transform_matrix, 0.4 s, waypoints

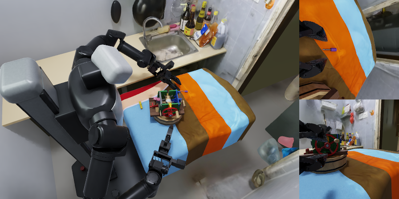R 340 -158 144, 68 71 -17, -14 -11 -98, 34. L 585 160 56, 62 -53 -58, -62 -78 5, 49. Camera 32 -555 1146, 23 53 -82, 92 -40 0
right matrix: 0.717 -0.138 0.683 0.340 -0.697 -0.107 0.709 -0.158 -0.025 -0.985 -0.173 0.144; gripper: 0.034
left matrix: 0.482 -0.621 0.619 0.585 -0.333 -0.783 -0.526 0.160 0.811 0.047 -0.584 0.056; gripper: 0.049

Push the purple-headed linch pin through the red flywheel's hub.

right matrix: 0.717 -0.137 0.684 0.340 -0.697 -0.109 0.709 -0.159 -0.023 -0.985 -0.174 0.144
left matrix: 0.486 -0.615 0.621 0.622 -0.325 -0.786 -0.525 0.128 0.811 0.053 -0.582 0.021; gripper: 0.036
